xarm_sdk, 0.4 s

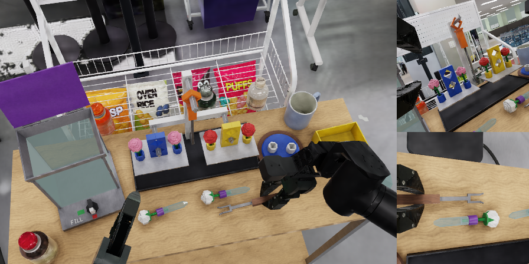R 457 -151 104, -2 40 -91, 100 4 0, 15. L 446 168 287, 90 -35 -26, -10 41 -91, 48. Camera 152 77 1088, 47 -8 -88, -17 -99 0
right.set_servo_cartesian([456.7, -151.1, 104.1, -179.9, -23.9, 92.1])
right.set_gripper_position(139)
left.set_servo_cartesian([446.2, 168.1, 287.0, -105.9, 19.3, -116.4])
left.set_gripper_position(429)

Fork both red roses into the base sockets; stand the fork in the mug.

right.set_servo_cartesian([453.9, -150.1, 136.9, -180.7, -24.7, 76.4])
right.set_gripper_position(0)
left.set_servo_cartesian([446.2, 168.2, 286.9, -105.9, 19.3, -116.4])
left.set_gripper_position(431)
